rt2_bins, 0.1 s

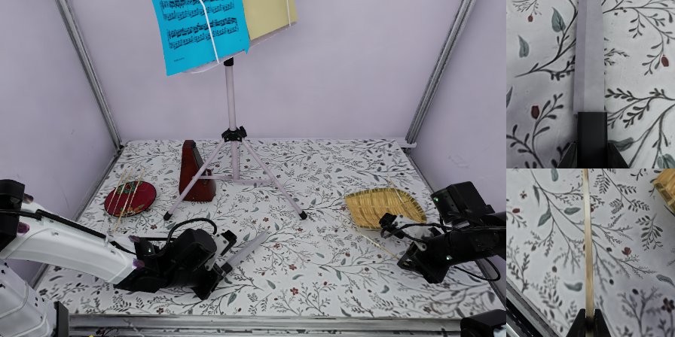R 171 -313 90, 29 31 -90, 72 -69 0, 4. L 185 109 19, 44 -42 -79, -70 -72 -1, 24. Camera -177 8 663, 76 2 -65, 2 -100 -2

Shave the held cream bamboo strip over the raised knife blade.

0 131 125 128 128 128 122 255 128 128 128 128 127 129 149
